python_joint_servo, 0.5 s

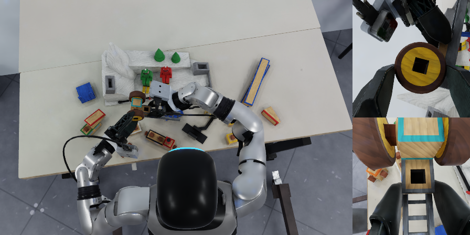R joints -83 -26 52 16 57 47 40, 285 107 113, -8 82 -56, 97 -7 -24, 31. L joints 9 43 26 -19 29 -46 -20, 251 153 149, 74 -67 -1, -7 -6 -100, 51. Camera -32 36 1013, 31 -1 -95, -4 -100 0
right.servo_j([-1.440, -0.451, 0.901, 0.286, 0.995, 0.817, 0.691])
right.gripper.move(0.031)
left.servo_j([0.152, 0.753, 0.447, -0.324, 0.499, -0.798, -0.346])
left.gripper.move(0.051)

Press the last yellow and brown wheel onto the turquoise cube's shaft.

right.servo_j([-1.440, -0.450, 0.901, 0.285, 0.993, 0.822, 0.690])
right.gripper.move(0.017)
left.servo_j([0.118, 0.960, 0.379, -0.224, 0.220, -0.790, -0.478])
left.gripper.move(0.038)
